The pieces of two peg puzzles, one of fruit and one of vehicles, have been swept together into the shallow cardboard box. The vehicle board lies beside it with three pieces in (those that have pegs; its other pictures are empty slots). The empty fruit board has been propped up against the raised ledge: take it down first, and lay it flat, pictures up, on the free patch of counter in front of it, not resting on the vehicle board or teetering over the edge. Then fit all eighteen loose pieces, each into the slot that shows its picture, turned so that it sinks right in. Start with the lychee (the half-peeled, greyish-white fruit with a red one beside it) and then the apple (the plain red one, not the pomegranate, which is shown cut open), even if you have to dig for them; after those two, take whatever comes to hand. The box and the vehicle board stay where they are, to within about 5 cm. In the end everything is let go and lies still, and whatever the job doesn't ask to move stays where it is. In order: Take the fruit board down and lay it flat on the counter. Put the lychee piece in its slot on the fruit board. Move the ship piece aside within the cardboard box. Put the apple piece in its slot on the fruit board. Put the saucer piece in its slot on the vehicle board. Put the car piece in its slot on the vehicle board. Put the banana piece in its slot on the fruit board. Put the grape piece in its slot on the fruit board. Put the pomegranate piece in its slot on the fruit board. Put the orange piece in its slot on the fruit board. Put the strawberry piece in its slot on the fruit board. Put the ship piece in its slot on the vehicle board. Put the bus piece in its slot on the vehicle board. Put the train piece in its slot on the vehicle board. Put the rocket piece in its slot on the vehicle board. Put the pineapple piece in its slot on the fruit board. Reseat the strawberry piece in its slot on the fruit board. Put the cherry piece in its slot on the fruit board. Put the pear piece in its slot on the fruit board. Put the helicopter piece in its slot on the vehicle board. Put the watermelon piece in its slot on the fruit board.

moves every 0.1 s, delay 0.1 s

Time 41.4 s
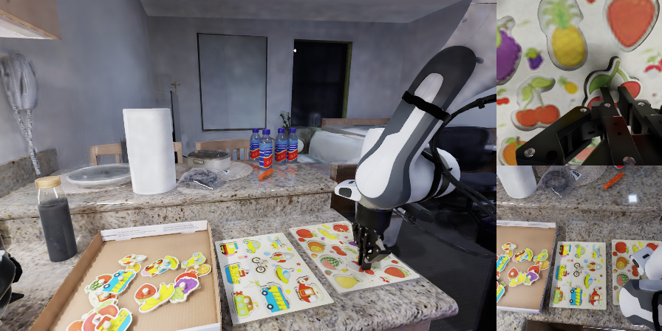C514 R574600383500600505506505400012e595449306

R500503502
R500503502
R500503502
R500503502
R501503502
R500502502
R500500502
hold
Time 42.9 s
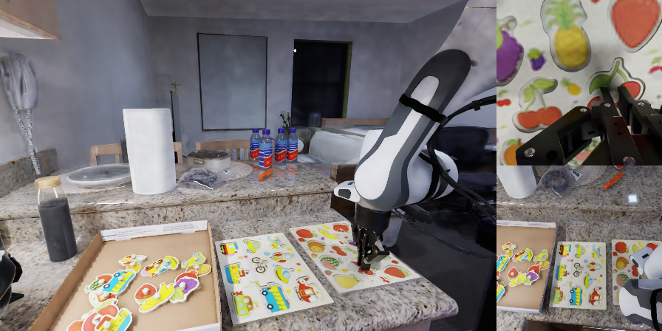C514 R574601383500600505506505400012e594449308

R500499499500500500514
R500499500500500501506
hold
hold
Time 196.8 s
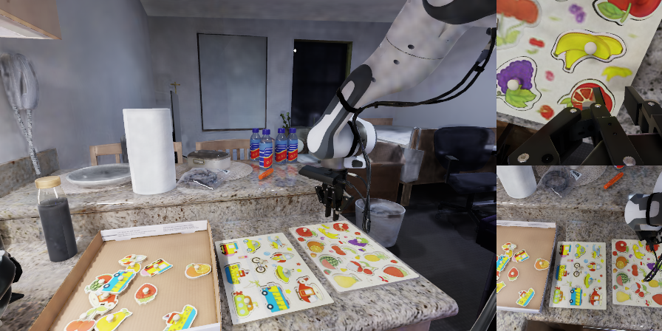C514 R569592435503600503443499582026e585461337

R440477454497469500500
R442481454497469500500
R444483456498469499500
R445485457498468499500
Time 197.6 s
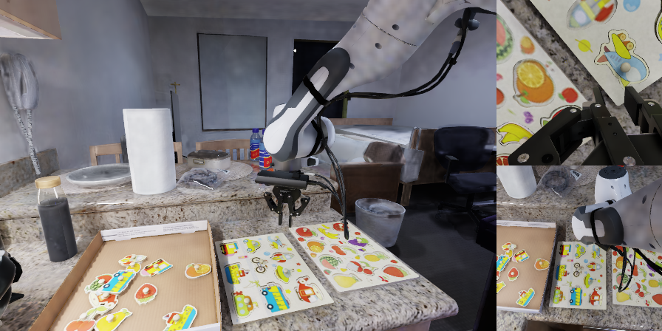C514 R527589416500600502407500536026e578458330

R445489464499468499500
R444490466499468499500
R442491469499468498500
R441492471499468498500
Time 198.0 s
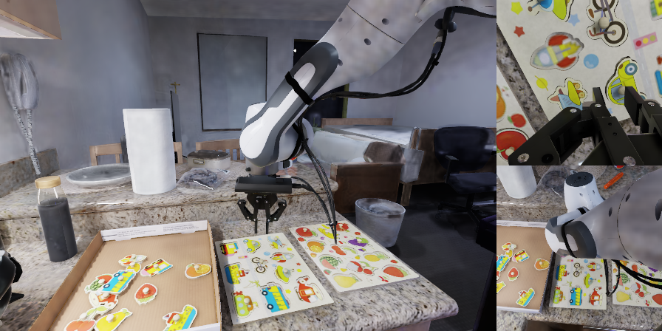C514 R508588405499600502400499505026e573459328

R440492472499468498500
R440493473499469498500
R440493473499469498500
R443492475499470498500
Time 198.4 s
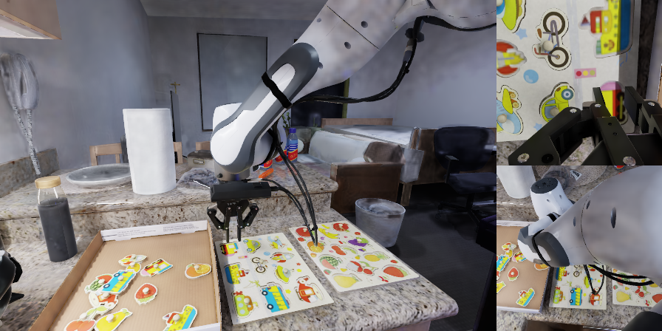C514 R488589395499600502403499475026e567462329

R447492477499472498500
R456491482499476498500
R464491486500479498500
R475490492500484498500
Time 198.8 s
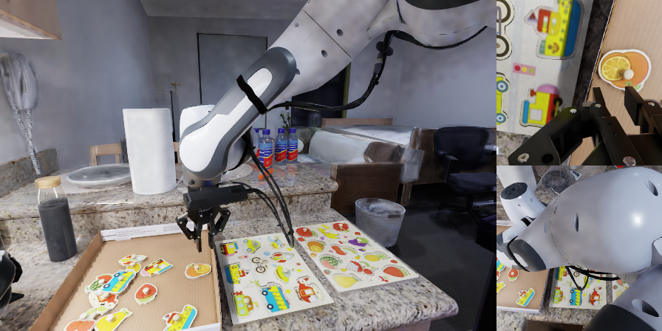C514 R471590387498600501413499452026e561466332

R484489495500488498500
R493488498500492498500
R498487500500494498500
R502487500500495497500
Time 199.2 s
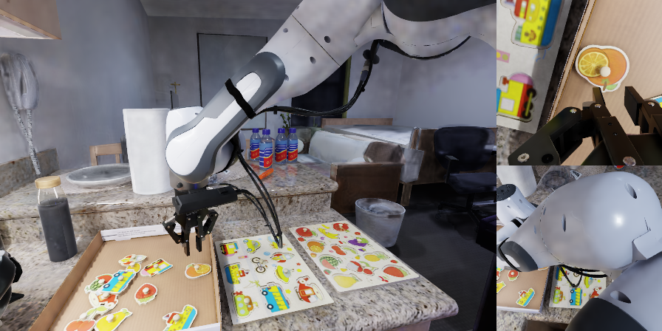C514 R465591386497600501417498444026e558468333

R503487499500496497500
R503486499500496498500
R503486498500497498500
R502487498500497498500
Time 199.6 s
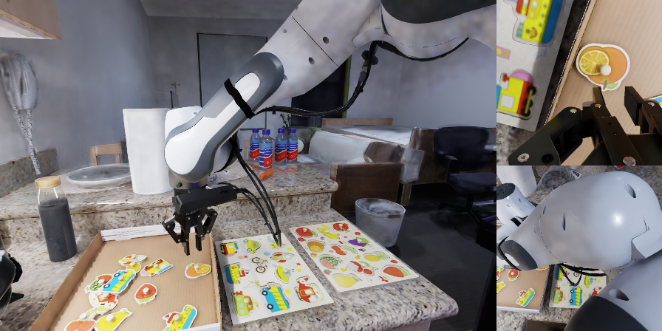C514 R465590386498600501418499442026e558469333

R503490498
R504493499
R504496499
R503498499
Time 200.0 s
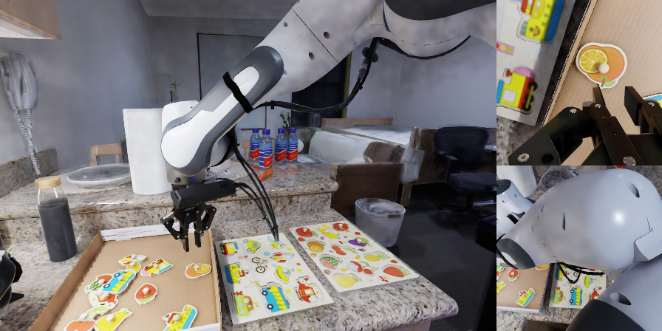C514 R465587386500600501420500440026e558468333

R503500499
R503502499
R503502499
R502502499
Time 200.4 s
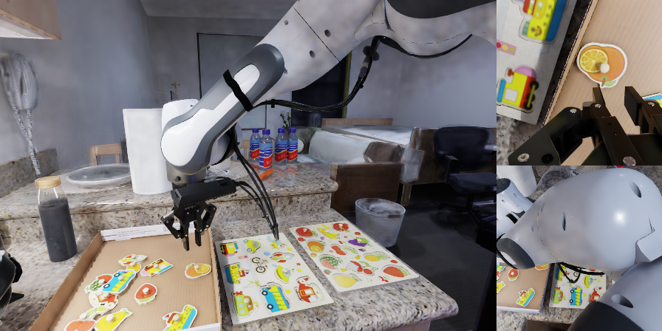C514 R465587386500600501420500440026e558468332

hold
hold
hold
hold
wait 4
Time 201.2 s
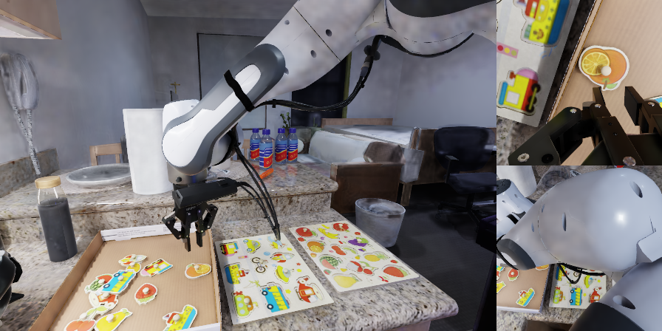C514 R466587385500600501420501440026e558468332

R500506499
R502511497
R505522495502501499500
R506531493
R504534495
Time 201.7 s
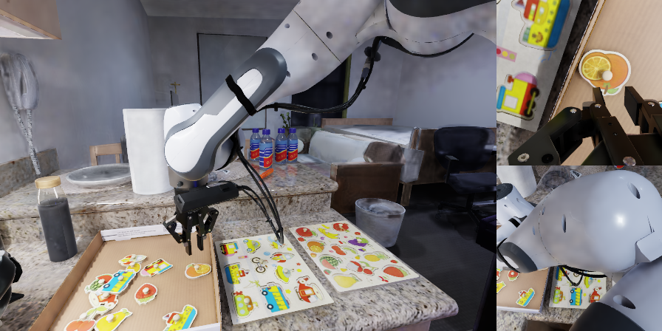C514 R467590384500600501420501440026e558468332

R501534498
R498527501
R496521503
R495514503
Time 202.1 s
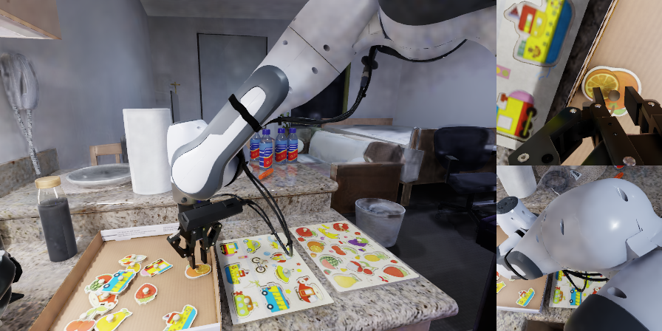C514 R469598383501600502421502439026e557469334

R495509503
R495506503
R495505503
R495505503
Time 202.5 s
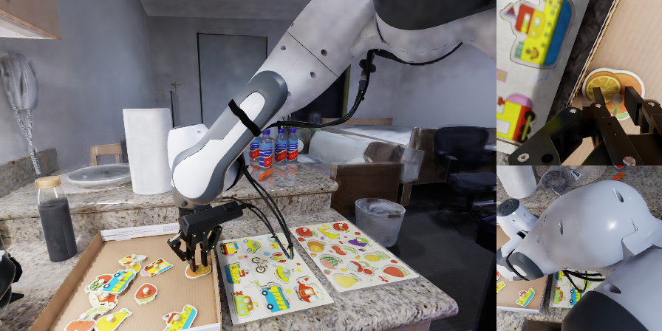C514 R469600383501600502420502440026e557470334

R495504502
R496502503
R497501503
R498500502
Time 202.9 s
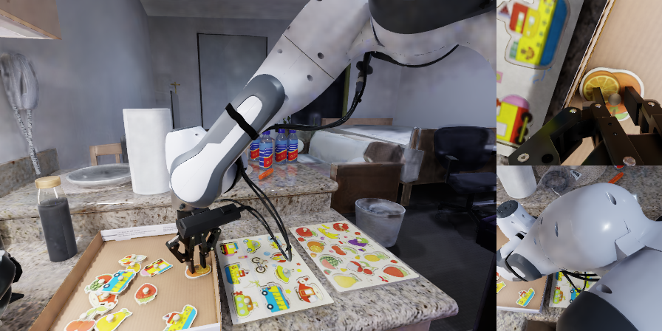C514 R468601383501600503419502441026e555471334

hold
hold
hold
R501499499
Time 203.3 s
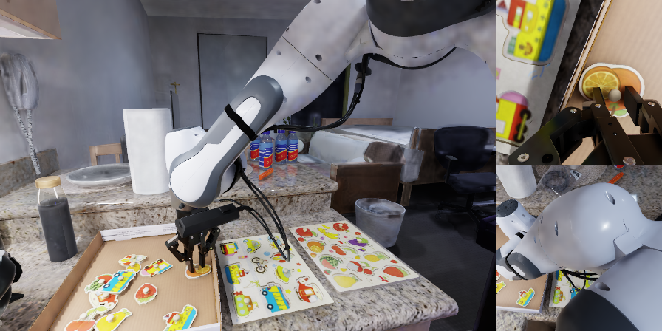C514 R467601384501600503419502441026e555472335

R501499499
R501499499
R502499499
R502499499
R502499499
R502499499500499499473
R502499499500499499473
R501499499500500500476
R501499499500500500487
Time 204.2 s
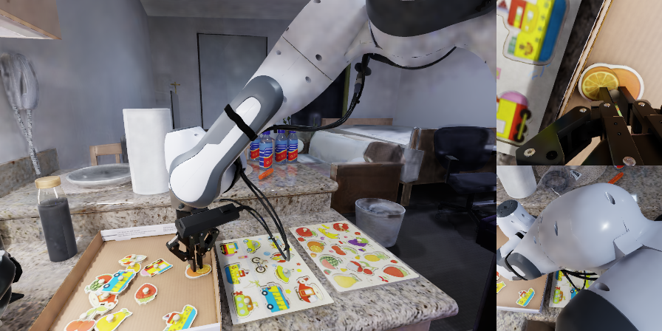C514 R467601384501600503419502441012e555472335

R501499499500500500488
R501499499500500500488
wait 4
R500496499
R500492499
R498482498
R496472498
R496463498498500501490
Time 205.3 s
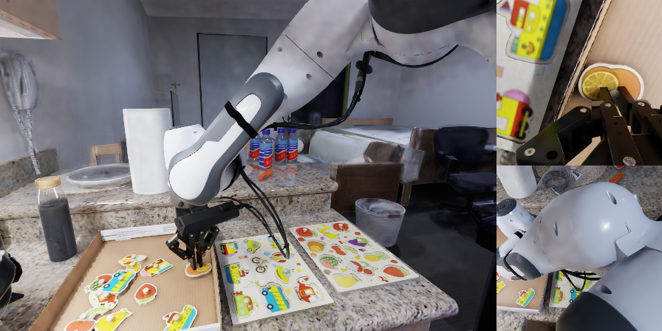C514 R467599383501600503420503441012e556471334

R497458498497500501490
R498464499496500501490
R499473499496500502490
R499485499496500502490
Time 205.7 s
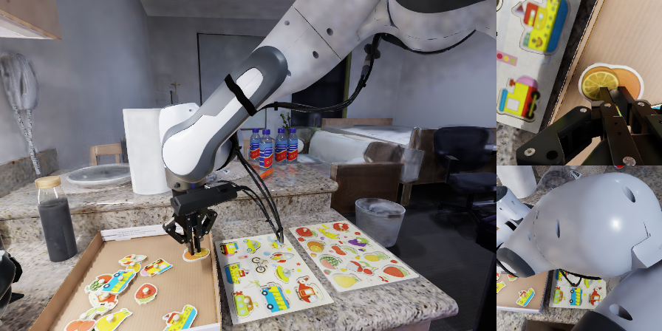C514 R467588383502600503419504441012e558467331

R498495499497499502490
R498500499497499501490
R498501499497499501490
R497501499497499502490
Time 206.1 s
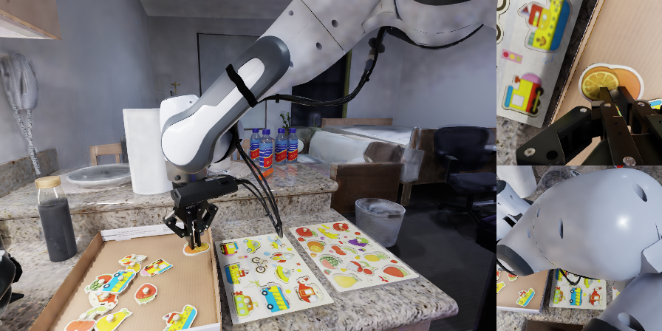C514 R467585383502600503419503441012e559466330

R497501499497499502490
R497501500498499502490
R497501500
R497501500
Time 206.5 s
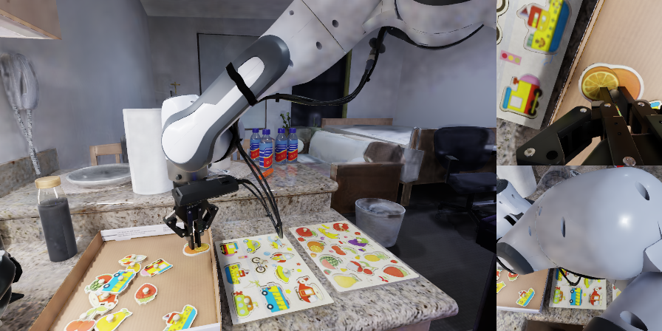C514 R467585383501600501420501441012e560466330

R497501500
R497501501
R497501501
R498502501
R502502503500503500490
R507501504500506500490
R519501508500515500490
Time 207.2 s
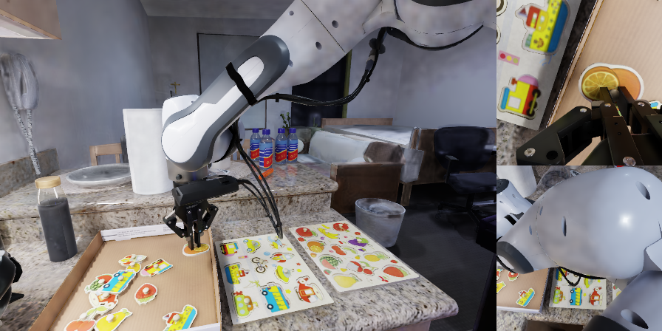C514 R467585383501600500419501441012e560466330

R531500511500522500490
R546500513501531499490
R557498514502536499490
R564496513503539499490
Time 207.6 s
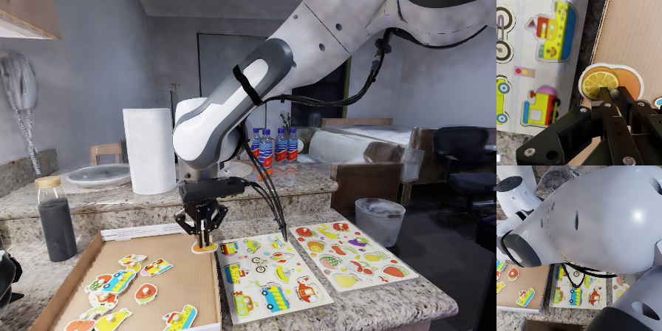C514 R474587387500600498409499459012e562465331

R567494511503540499490
R568493510503541499490
R568493509502541499490
R567493508502541499490
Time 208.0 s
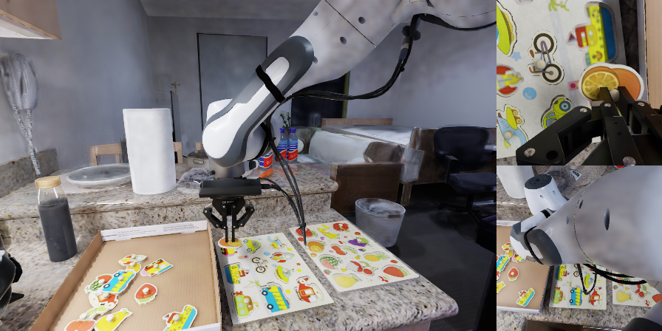C514 R491587394501600498400501497012e568461328

R566494508502541499490
R566495508503542499490
R565495508503542499490
R564496507502542499490
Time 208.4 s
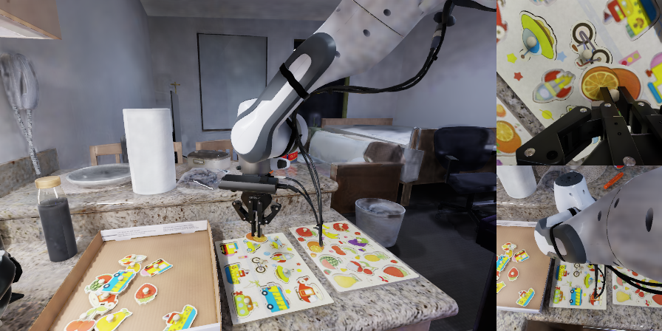C514 R509587399501600498407502536012e574457325

R564497507502541499490
R563499507502541499490
R562500507502541499490
R561503507502541499490
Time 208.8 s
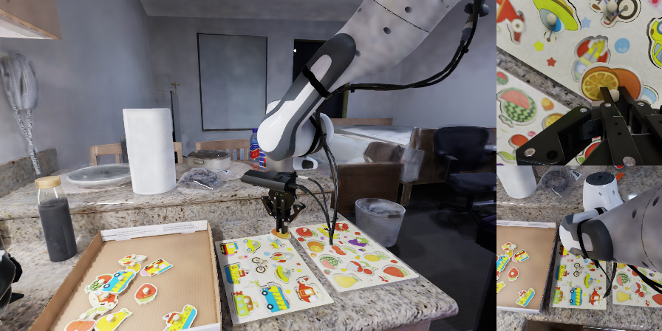C514 R527587405502600498429503570012e579455323

R560506507502541499490
R555511506502539499490
R550515505502536500490
R537521501502528500490
